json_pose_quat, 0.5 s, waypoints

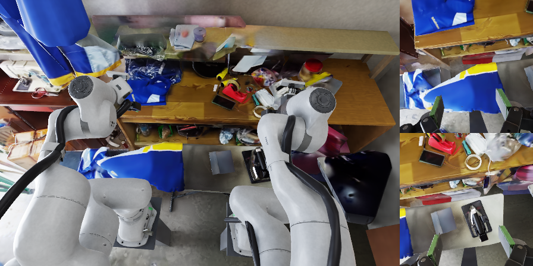R 342 -330 391, 47 2 -88, 0 -100 -2, 88. L 351 300 382, 46 0 -89, 1 -100 1, 82. Camera -190 -46 1113, 52 3 -86, 7 -100 0
{"right": {"position": [0.342, -0.330, 0.391], "rotation": [0.010, -0.970, 0.002, -0.241], "gripper": 0.088}, "left": {"position": [0.351, 0.300, 0.382], "rotation": [0.002, 0.971, 0.007, 0.239], "gripper": 0.082}}

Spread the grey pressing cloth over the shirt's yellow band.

{"left": {"position": [0.352, 0.163, 0.271], "rotation": [0.001, 0.988, 0.038, 0.148], "gripper": 0.064}}
